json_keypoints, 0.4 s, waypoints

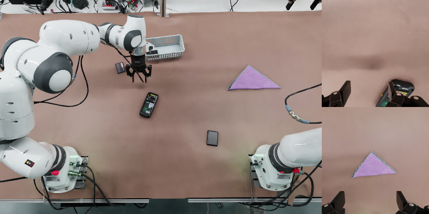R 538 -532 454, -10 -3 -99, -3 -100 3, 88. L 430 147 66, -46 2 -89, -4 -100 0, 66. Camera -98 28 1036, 35 0 -94, -1 -100 0
{"right": {"points": [550.1, -528.3, 573.1, 539.5, -477.9, 451.9, 535.9, -585.8, 455.6]}, "left": {"points": [484.5, 144.6, 172.5, 427.8, 103.6, 65.9, 431.4, 189.6, 65.7]}}

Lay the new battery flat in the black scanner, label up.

{"left": {"points": [540.0, 265.9, 191.1, 547.7, 224.1, 71.0, 523.8, 306.4, 71.3]}}
